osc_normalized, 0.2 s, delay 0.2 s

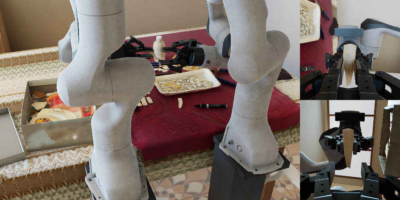R 340 -59 219, 1 98 18, 1 18 -98, 40. L 366 -3 229, 0 -99 -17, -1 -17 99, 16. Camera -778 377 807, 79 -27 -55, -32 -95 0

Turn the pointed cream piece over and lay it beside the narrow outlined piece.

[0.000, 0.032, 0.002, 0.000, 0.000, 0.000, 0.05, 0.000, 0.000, 0.000, 0.000, 0.000, 0.000, 1.00]
